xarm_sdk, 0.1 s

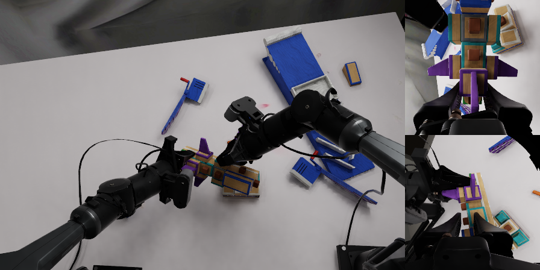R 242 -4 181, -5 72 -69, 54 -56 -63, 20. L 263 84 129, 50 -59 -63, -63 25 -74, 31. Camera -4 -1 843, 42 6 -91, -8 -99 -10
right.set_servo_cartesian([242.2, -3.7, 180.8, -137.6, -21.2, 25.7])
right.set_gripper_position(167)
left.set_servo_cartesian([263.2, 84.5, 128.8, -130.6, -14.0, -127.9])
left.set_gripper_position(264)

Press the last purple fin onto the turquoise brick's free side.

right.set_servo_cartesian([244.2, -4.3, 193.0, -137.5, -22.8, 25.7])
right.set_gripper_position(168)
left.set_servo_cartesian([274.5, 98.2, 115.0, -135.9, -17.2, -115.1])
left.set_gripper_position(0)
